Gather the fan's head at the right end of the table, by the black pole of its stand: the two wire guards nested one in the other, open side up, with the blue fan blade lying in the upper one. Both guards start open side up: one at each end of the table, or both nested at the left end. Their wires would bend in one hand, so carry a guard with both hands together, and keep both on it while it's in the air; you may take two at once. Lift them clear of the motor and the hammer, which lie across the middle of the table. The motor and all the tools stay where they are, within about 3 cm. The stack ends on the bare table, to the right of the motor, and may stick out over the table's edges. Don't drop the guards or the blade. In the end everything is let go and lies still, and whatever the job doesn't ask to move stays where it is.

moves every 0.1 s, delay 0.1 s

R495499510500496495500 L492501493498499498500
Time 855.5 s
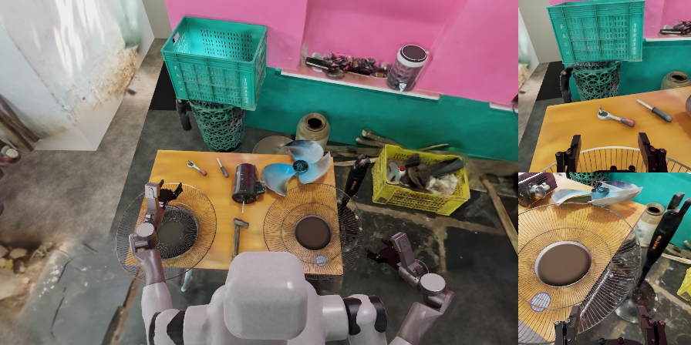C559 R606782346463558573589499546070e587758233 L407778413516524596598504482071e420773271

R489499520500491490500 L484501486496498497500
R481496533501485485500e541486509 L474501479494496496493
R478496540501483481500e552480515 L470502476494495495493
R475498539500481480500 L466502472493495495491
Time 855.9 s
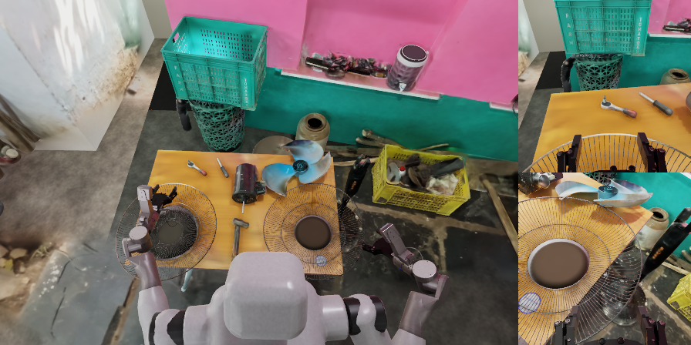C559 R600782358464564568578482559070e597755239 L399779406514530594599496486065e418772267

R475498539500481480500 L464503470492495494494
R477497542501481480500 L462501469492495494492
R477497542501482480500e547476547 L463502469492495494494
R478498542501482480495e544470552 L462502470492495495492
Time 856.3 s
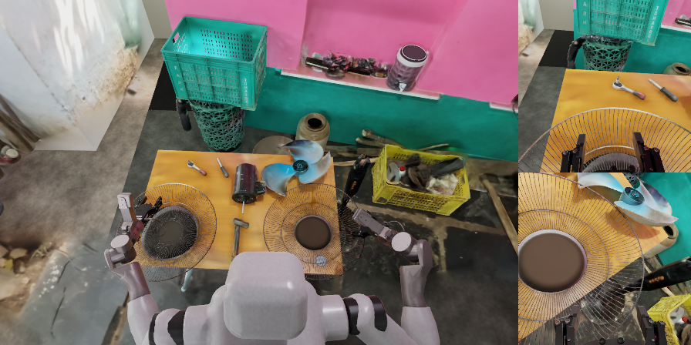C559 R590781373467573560553462576070e615747255 L386780393512540591599485494056e415770261

R478500541501482480495 L463502470492494495494
R479500542501482480490 L463502469492494494492
R480499542501482479493 L464502469492495494495
R482498543501482479488 L462502469492495494492
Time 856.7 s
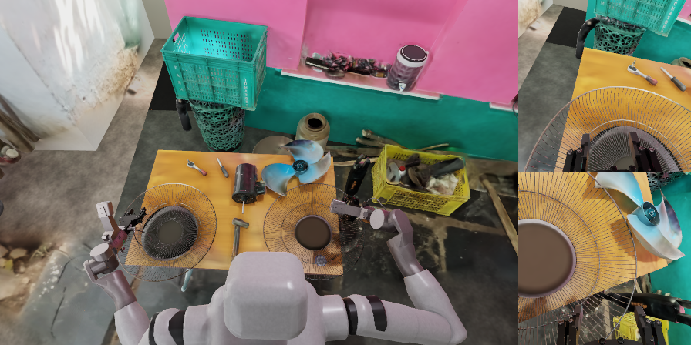C559 R581783389474581553520451585061e625737278 L373782380510549587597476503047e410767257

R482497545502483480492 L462502470492494494494
R477497549503482480486 L462503470491494494492
R472496550503481481490 L463503469491495494495
R473497548502482482484 L462502469492495494492
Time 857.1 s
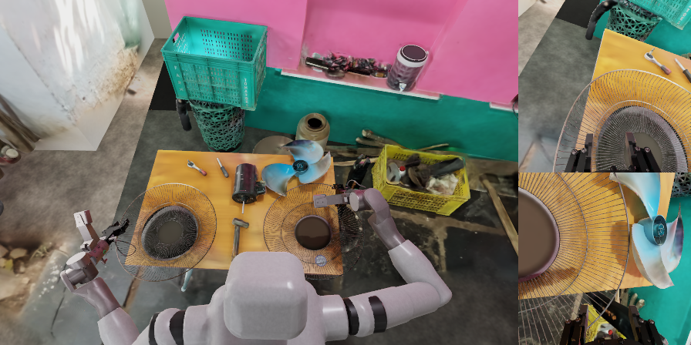C559 R573785405487586550482448584045e620737300 L359783368509558581594467513038e404762253

R474500546502483482489 L462503469492494494494
R477509543501485484487e473496546 L466503472492495495493e479478489
R479517540501487486492e474493540 L470502475493496495500e479477489
R491522529501493492495 L474503478493496496495
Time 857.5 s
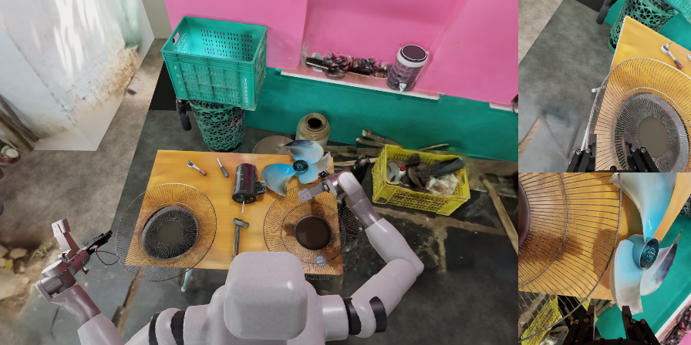C559 R565790422497586550453454575029e609740317 L347784356510565576589461522029e397755250

R494526517500498498500 L479503482495497497500
R501518507 L489501490498498498500
R499507501 L495500496
hold
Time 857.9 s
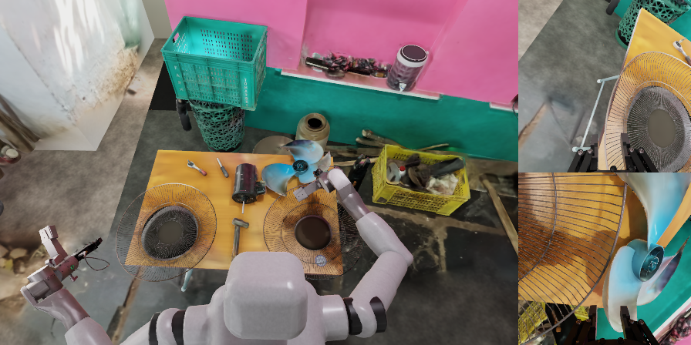C559 R563796426497586550451455575028e604740322 L342785352509568573587459527027e393751248

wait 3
R499507504499500499500
R499514507497500499500
R498517508497500499500
R499516509497500499500
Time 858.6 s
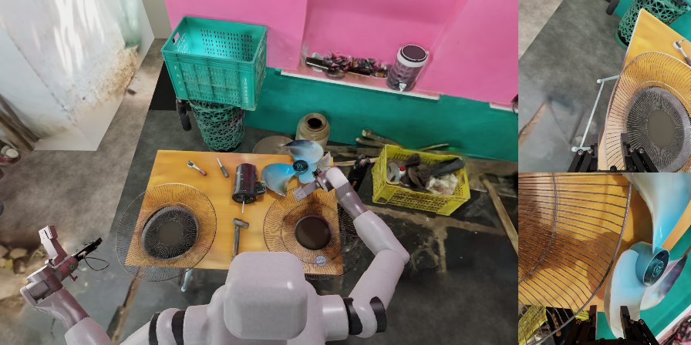C559 R563801428498588548450458576028e601741324 L342785351509568573587459527027e393751248

R499517509497500499500
R499515509497501499500
R499509505498501499472
R499502502500500499472
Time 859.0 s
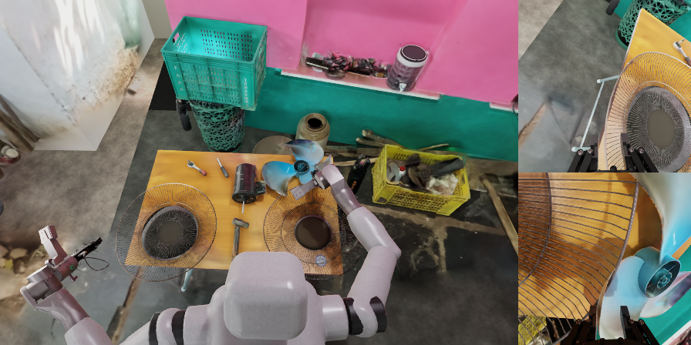C559 R562806431500589545450461578017e596741327 L342785351509568573587459527027e393751248

R500500500500500500483
hold
hold
hold
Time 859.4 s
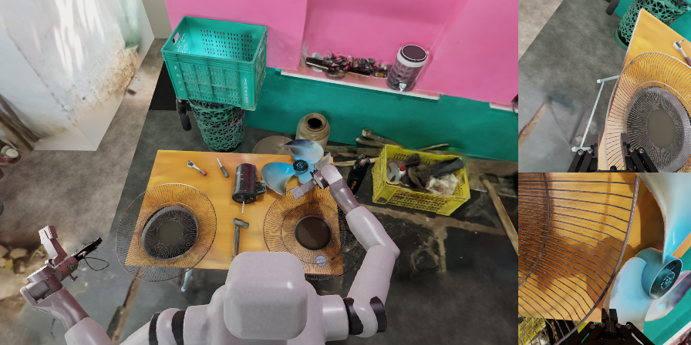C559 R562806431500589545450461577000e596741328 L342785351509568573587459527027e393751248

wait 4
R503493501
R505486501
R506480503
R505480503
R503488502
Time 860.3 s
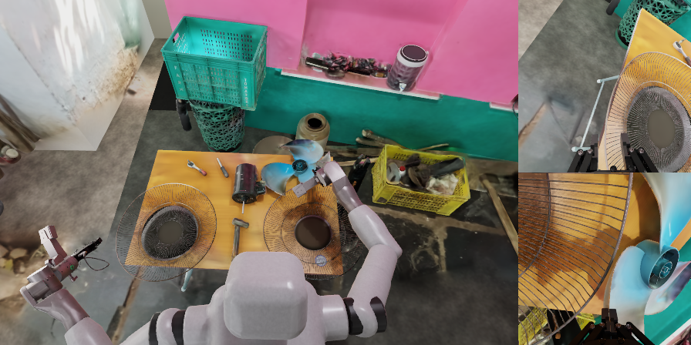C559 R565801431500590544450462578000e597739328 L342785351509568573587459527027e393751248

R500495501
hold
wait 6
R505500501501495504520
R510500503502490509520
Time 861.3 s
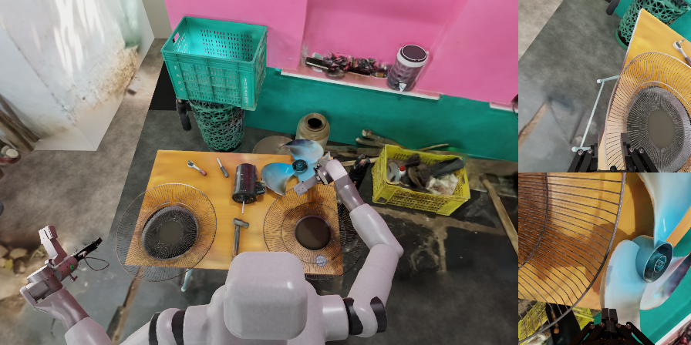C559 R564799432496589545448459575003e599738327 L342785351509568573587459527027e393751248

R523501504503487513520
R526502504503484516507
R525507505502487514505
R518509509502491511500
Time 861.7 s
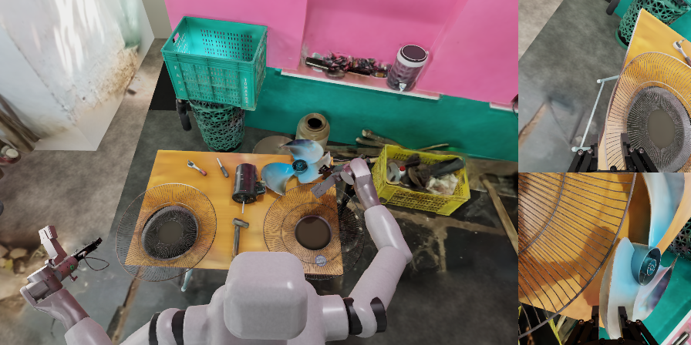C559 R572800433468584544443446561023e602736326 L342785351509568573587459527027e393751248

R503514511501495506500
R495518512
R489519512
R489518511
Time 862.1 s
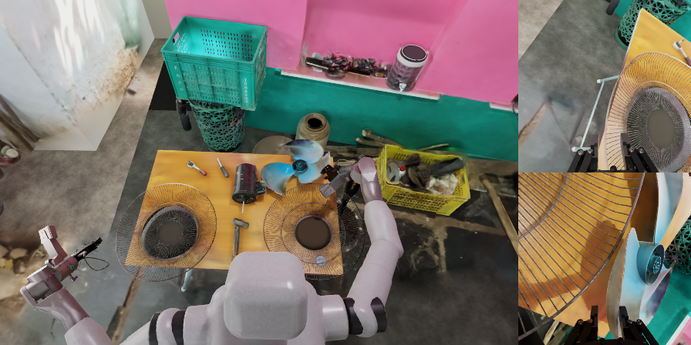C559 R571807438461581543443442558025e596735331 L342785351509568573587459527027e393751248

R494510506
R496503502
hold
hold
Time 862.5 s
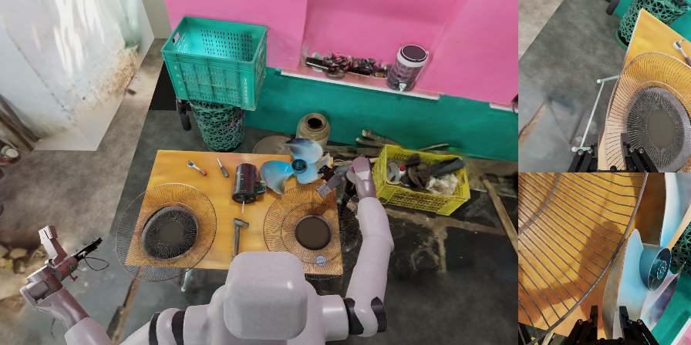C559 R570809439461582543443442558025e591734334 L342785351509568573587459527027e393751248

hold
R500500503505500502509
R501500505509501504509
R504504504512501505507
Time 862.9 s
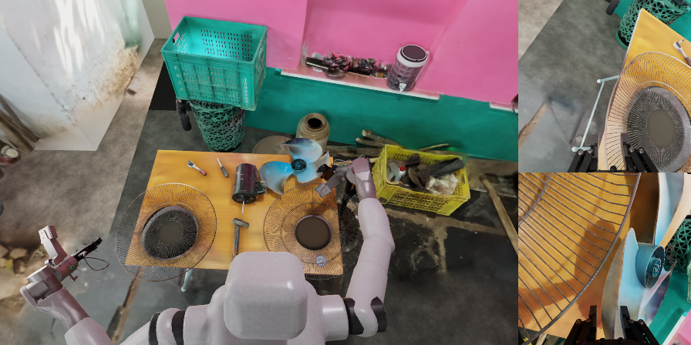C559 R569808441459577549445436554033e593736333 L342785351509568573587459527027e393751248

R504504505515501506500
R504504503512501505500
R504506500508501504500
R502503500505500502500
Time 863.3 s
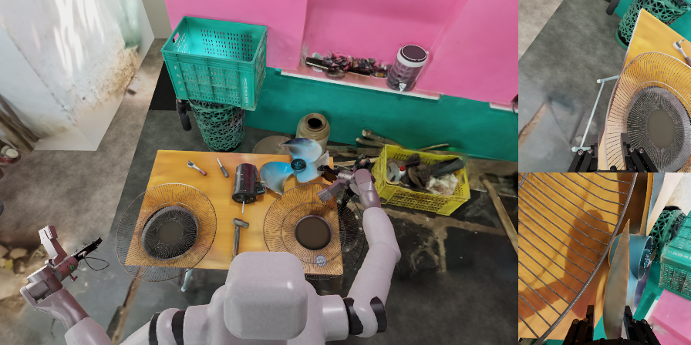C559 R569808444453563562452423542034e596739328 L342785351509568573587459527027e393751248

R503504498
R503502499
R502501500
R502501500
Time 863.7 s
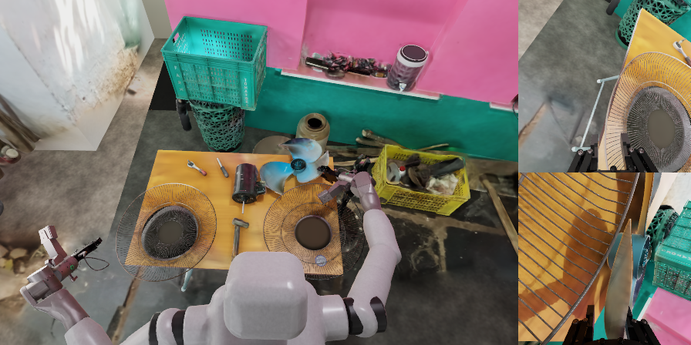C559 R570809443453562563452422541034e597740328 L342785351509568573587459527027e393751248

hold
hold
hold
R498498501500500500481
R497495503500500500481
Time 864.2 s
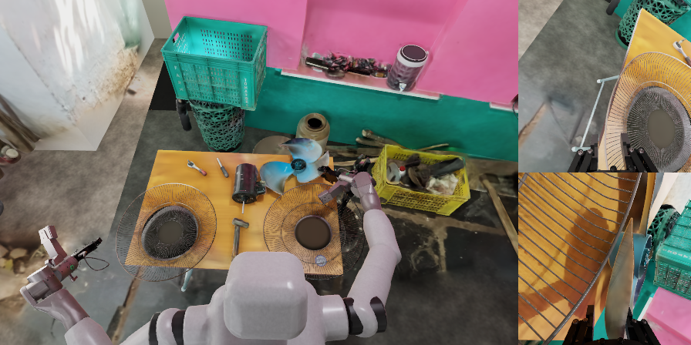C559 R570809443453562562452423541029e597740328 L342785351509568573587459527027e393751248

R497495503500500501471
R498497502500500501480
R499501499499500500482
R499501499500500500483
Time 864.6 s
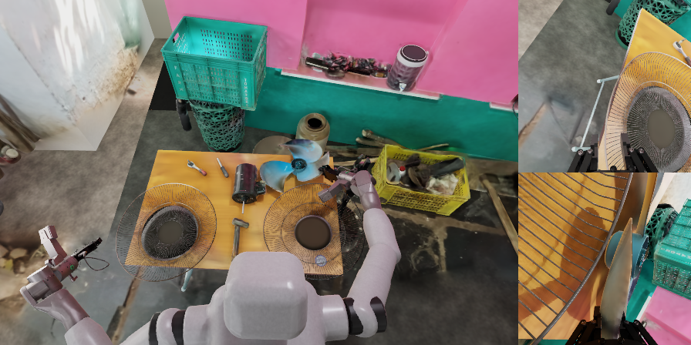C559 R570807444453562563453422541018e596740328 L342785351509568573587459527027e393751248

R499501499500500500483
R500502499
R500502499
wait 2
R506498501
R513495503
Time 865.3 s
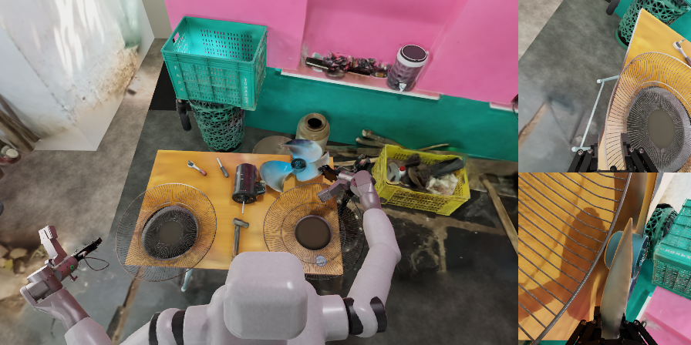C559 R570807444452562563453422541017e597739328 L342785351509568573587459527027e393751248

R515487505503500500490
R513480505507501501490
R509478502510500502485
R507480499510500503488
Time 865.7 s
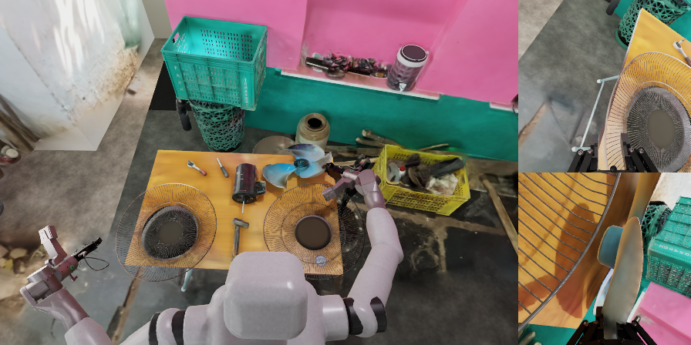C559 R574802445451556567454418535012e599739327 L342785351509568573587459527027e393751248

R504487500506500502489
R502493501502500501489
R500495503501500501489
R499494503
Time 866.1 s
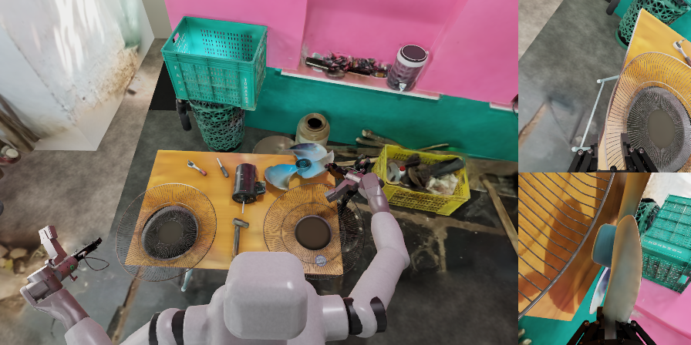C559 R575800445450553569455417532011e602739324 L342785351509568573587459527027e393751248

R499494503
R499494503
R500495503
R500496502
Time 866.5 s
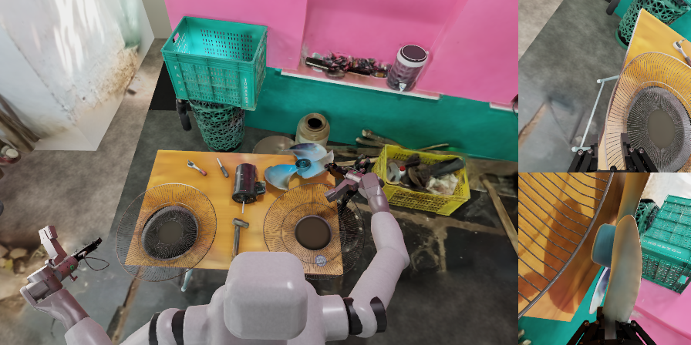C559 R575799445450553569455416531011e602739324 L342785351509568573587459527027e393751248

R501498501
hold
hold
hold
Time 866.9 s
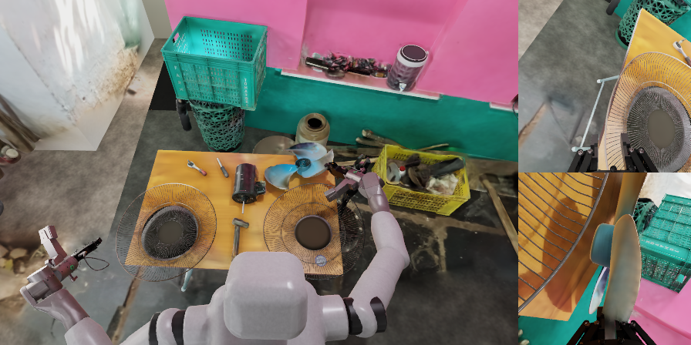C559 R575799445450552569456416531011e603739324 L342785351509568573587459527027e393751248

R501493498506501502490
R501487495511500504490
R501490491511499504490
R501492491510500504491
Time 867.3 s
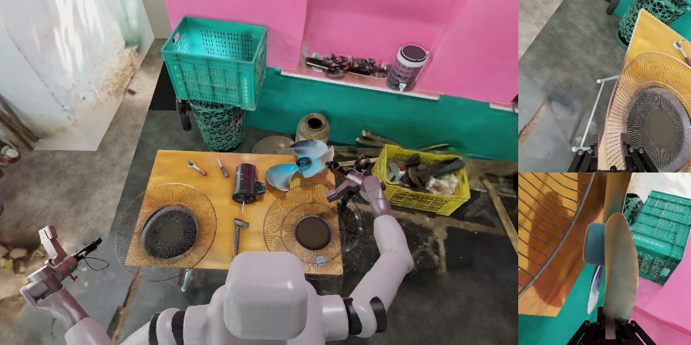C559 R575794445448540575460411520009e605740321 L342785351509568573587459527027e393751248

R500496494505500503491
R499502496
R499502499
R499502499
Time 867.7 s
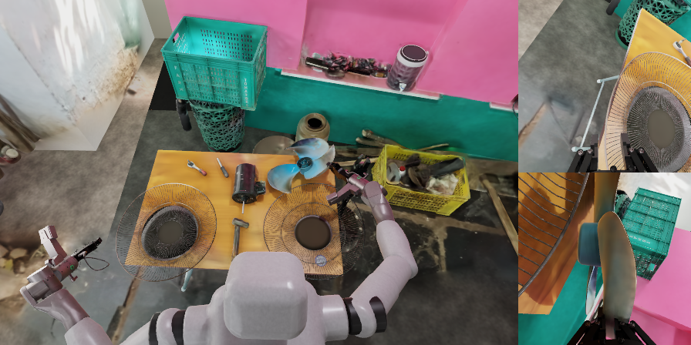C559 R576792443447535577463409516009e607741318 L342785351509568573587459527027e393751248

R498502499
R498501499
R498501499
hold
hold
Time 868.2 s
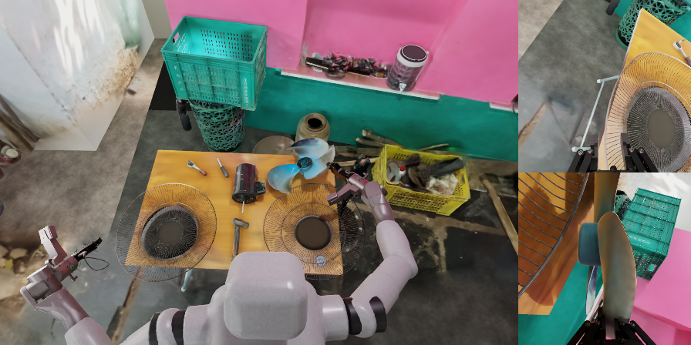C559 R575792443447535577463409516009e607742318 L342785351509568573587459527027e393751248

hold
R500499499503500503492
R500497497507500506492
R502496496510500509492
R502494495511500511492
